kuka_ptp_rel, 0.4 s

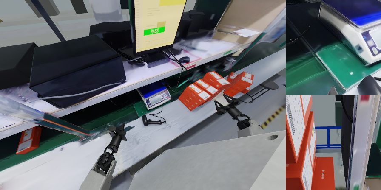R joints 45 -6 -58 107 54 40 -8, 191 -674 266, 98 -19 2, -2 0 100, 88. L joints -19 45 -28 -129 37 12 -5, 391 61 219, 72 -65 -27, -62 -76 17, 0. Torso joints -217. Base. Head -29 54. Camera 181 23 791, 52 -29 -81, -49 -87 0

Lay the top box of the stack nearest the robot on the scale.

R: PTP_REL {A1 -0.09, A2 1.62, A3 0.36, A4 1.30, A5 1.52, A6 0.29, A7 -0.46}
R: GRIP(90.0)
